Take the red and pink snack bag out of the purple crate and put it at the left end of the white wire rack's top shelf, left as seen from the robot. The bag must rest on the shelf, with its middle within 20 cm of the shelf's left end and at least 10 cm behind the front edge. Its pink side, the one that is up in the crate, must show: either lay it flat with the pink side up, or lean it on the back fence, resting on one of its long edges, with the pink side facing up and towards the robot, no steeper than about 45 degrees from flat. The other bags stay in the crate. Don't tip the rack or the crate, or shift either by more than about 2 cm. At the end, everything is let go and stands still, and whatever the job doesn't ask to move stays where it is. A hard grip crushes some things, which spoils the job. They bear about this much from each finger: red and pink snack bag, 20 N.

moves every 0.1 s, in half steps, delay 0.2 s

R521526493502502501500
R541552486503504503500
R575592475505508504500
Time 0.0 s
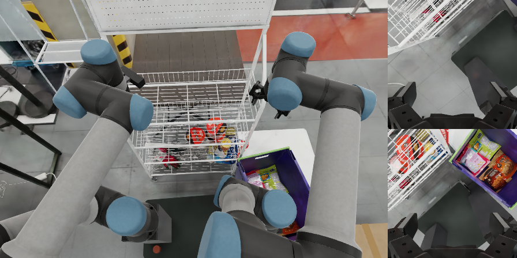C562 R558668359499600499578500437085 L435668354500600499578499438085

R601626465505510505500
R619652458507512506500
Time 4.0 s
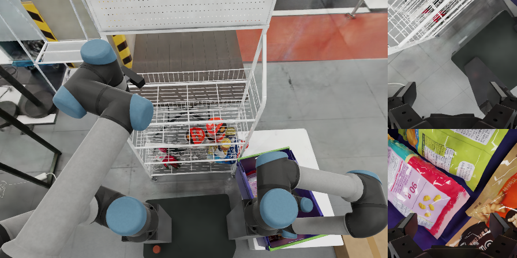C562 R623881321471592528567540438085 L435668354500600499578499438085

R491504502
R493500502
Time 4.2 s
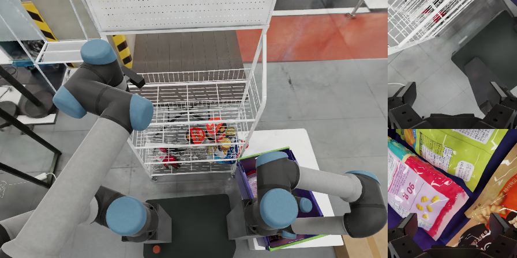C562 R623883322471591528567540438085 L435668354500600499578499438085

R496498501
hold
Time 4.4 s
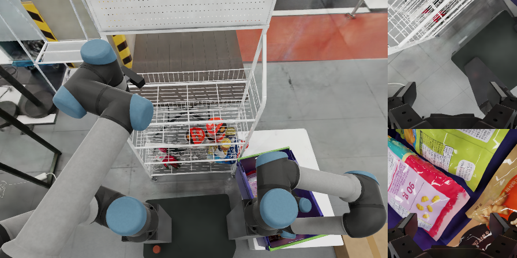C562 R622883322470591528567541438085 L435668354500600499578499438085

hold
hold
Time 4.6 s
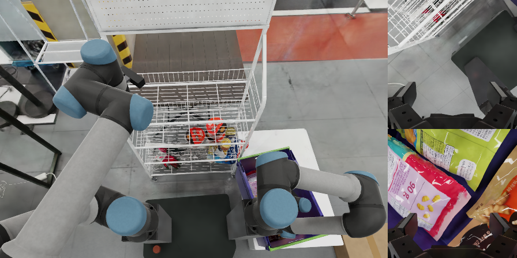C562 R622883322470591528567541438085 L435668354500600499578499438085

hold
hold
R504498499
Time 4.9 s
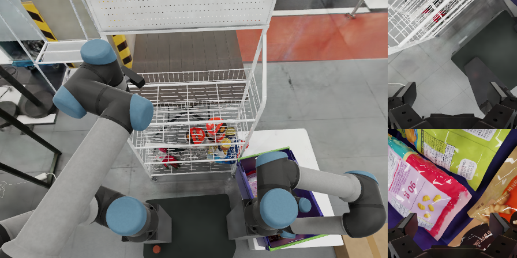C562 R622883322470591528567541438085 L435668354500600499578499438085

R504498499
R506498500
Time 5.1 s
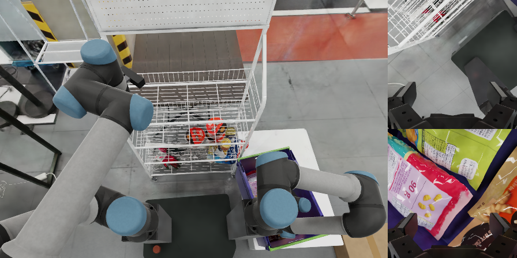C562 R621883322470591528567541438085 L435668354500600499578499438085

R506498500
R504500499
hold
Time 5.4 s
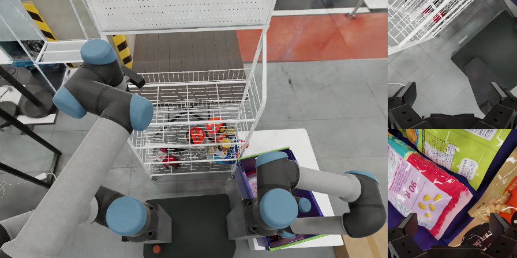C562 R621883322470591528567541438085 L435668354500600499578499438085

hold
hold
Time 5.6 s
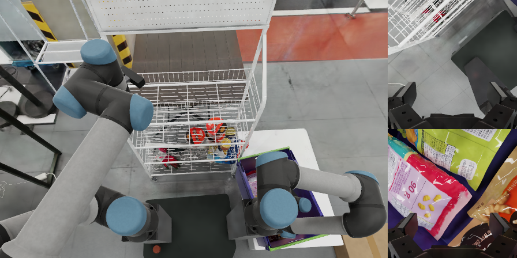C562 R622883322470591528567541438085 L435668354500600499578499438085

R497516510
R493530519503502503500
R488544528505502505500
R482556535506502508500
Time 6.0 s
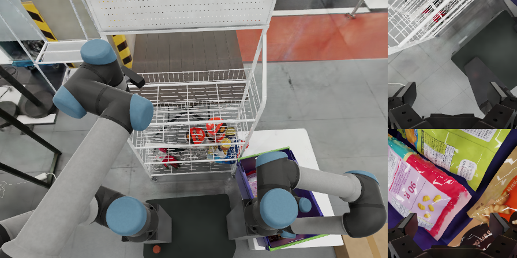C562 R622883322470591528567541438085 L435668354500600499578499438085

R478558533505502505500
R474558532505502505500
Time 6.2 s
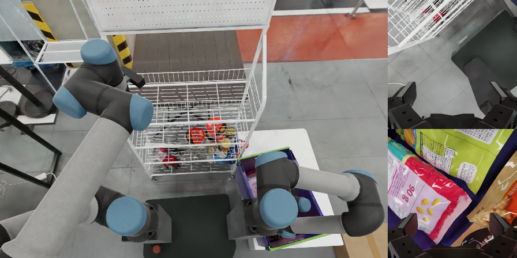C562 R622886323470591529566542438085 L435668354500600499578499438085

R474556528
R472554526
